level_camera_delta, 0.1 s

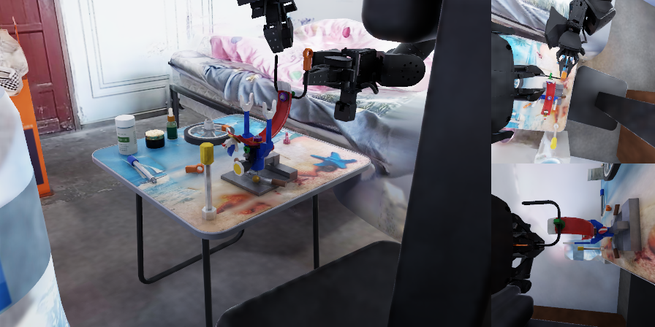R 146 224 990, -75 -2 -66, 66 0 -75, 5. L 81 151 1007, 22 96 -14, -62 3 -79, 26. Camera 461, 0 40 92, 100 0 0

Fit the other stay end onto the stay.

R500500500500500500495 L488506503501495499499
